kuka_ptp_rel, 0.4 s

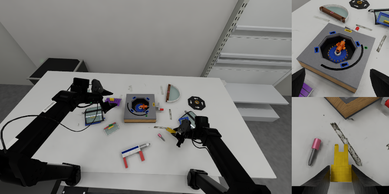R joints -3 68 39 -38 -38 -52, 245 -221 51, 38 59 -72, 83 -55 -1, 29. L joints -8 80 75 -37 40 35, 354 144 215, 43 -73 -54, -86 -51 0, 87. Camera -59 -33 739, 64 -1 -77, 2 -100 3

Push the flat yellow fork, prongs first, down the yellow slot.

R: PTP_REL {A1 0.06, A2 0.31, A3 0.40, A4 -0.25, A5 -0.01, A6 0.59}
R: GRIP(0.0)
L: GRIP(87.5)
